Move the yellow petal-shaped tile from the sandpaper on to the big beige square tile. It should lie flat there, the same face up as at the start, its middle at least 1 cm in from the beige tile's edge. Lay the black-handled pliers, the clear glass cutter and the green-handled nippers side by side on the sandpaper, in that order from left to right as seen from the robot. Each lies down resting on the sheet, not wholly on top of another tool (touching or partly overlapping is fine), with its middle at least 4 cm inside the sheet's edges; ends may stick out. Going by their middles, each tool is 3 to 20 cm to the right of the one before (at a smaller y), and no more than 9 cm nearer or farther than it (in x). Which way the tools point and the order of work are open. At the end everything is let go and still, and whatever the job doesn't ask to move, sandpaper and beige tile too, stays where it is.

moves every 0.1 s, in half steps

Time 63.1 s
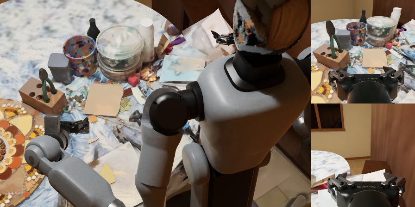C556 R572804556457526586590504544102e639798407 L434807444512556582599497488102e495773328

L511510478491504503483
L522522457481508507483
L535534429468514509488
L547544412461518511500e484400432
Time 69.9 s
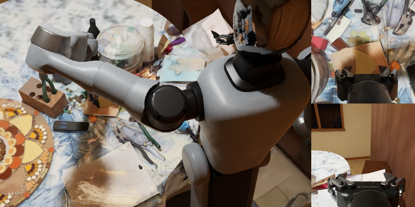C556 R572804556457526586590504544102e639798407 L450840486516598490460497408081e433700427

hold
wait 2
L502470494500502500500
L503440490500504500500
L522440457505522506473
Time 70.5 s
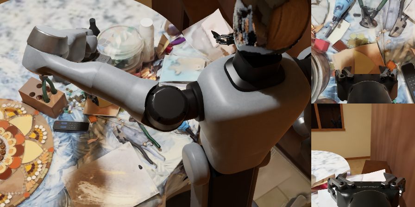C556 R572804556457526586590504544102e639798407 L450833484514598490457497410078e432697422

L542458415508540509473
L565482380506546506481
L572494380508548507495
L569500390506542506500
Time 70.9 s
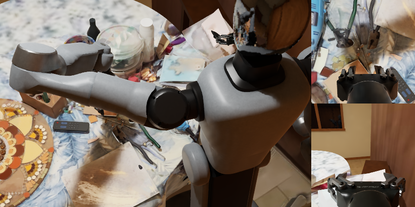C556 R572804556457526586590504544102e639798407 L459830464503600493431498428055e428695405

L564498399505538506500
L546496422503530505500e488526433
L538498441502522501500e491528443
L521498473502510501500
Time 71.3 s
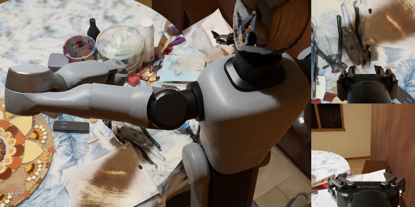C556 R572804556457526586590504544102e639798407 L467829451499600496419497442055e426698393

L509498490
hold
hold
hold
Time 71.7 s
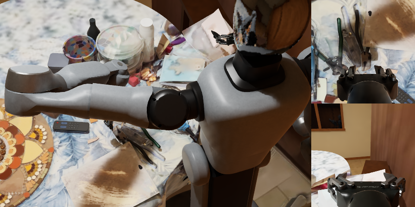C556 R572804556457526586590504544102e639798407 L468829451499600496418497442055e425699393

L501514490500500500487
L502530480500498500487
L505542477500498500491
L503542484
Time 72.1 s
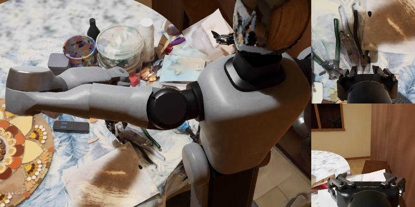C556 R572804556457526586590504544102e639798407 L468835448499600496419497441043e425700395

L501532492
L498522499
L499512502500500500460
L497506501500500500460
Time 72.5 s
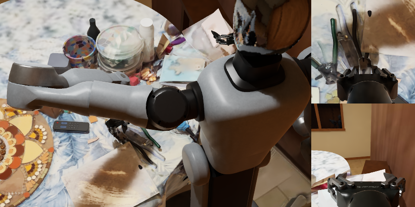C556 R572804556457526586590504544102e639798407 L469839447499600496419497442035e425701398

L497502501500500500466
L497502501500500500466
L497502501500500500466
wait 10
L496476499
L493452496
L475452461503490499490
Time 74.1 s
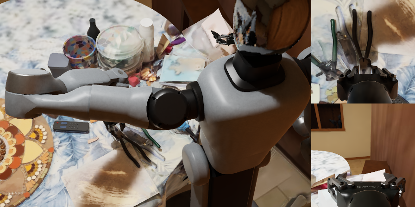C556 R572804556457526586590504544102e639798407 L465833445497600496420495441035e427705386

L455466425501482498490
L457490404502476494490e621724213
L426490397504474499490e645624269
L412496386501472503490e627528337
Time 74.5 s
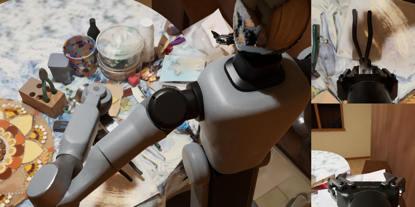C556 R572804556457526586590504544102e639798407 L454831425500600496429497429035e446734337

L424498396499476502490
L426500397499476502490
L424500396500476500490e575446429
L432500405500478500490e540408454
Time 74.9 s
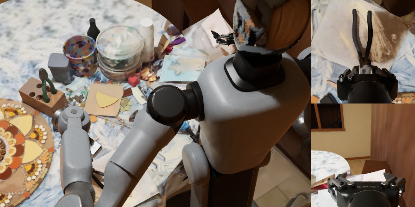C556 R572804556457526586590504544102e639798407 L439831404501600497442498419035e463729319

L432500409497480501490
L454510435499488502490
L466520456499494502490e501460496
L490514480e493474502
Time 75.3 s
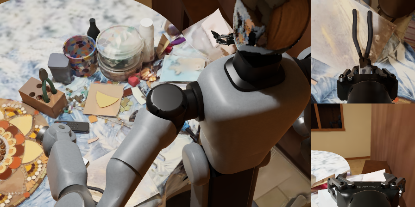C556 R572804556457526586590504544102e639798407 L430833392501600496448497414035e466718316

L495504490
hold
hold
L501512498
L501526496
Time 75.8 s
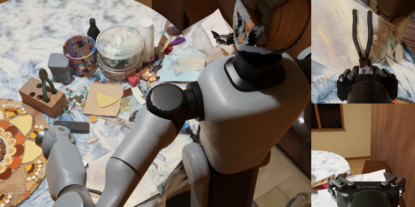C556 R572804556457526586590504544102e639798407 L430835391501600496448497414035e466717316

L503528497e481488513
L502522501e476480516
L501512496498502499514
L502506494498500499510
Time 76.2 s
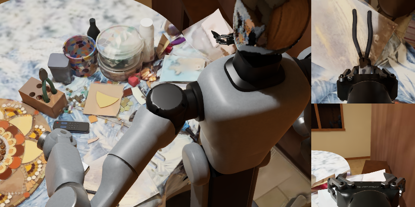C556 R572804556457526586590504544102e639798407 L430839391501600496448497414039e463715318

L499504496500500500508
hold
hold
hold
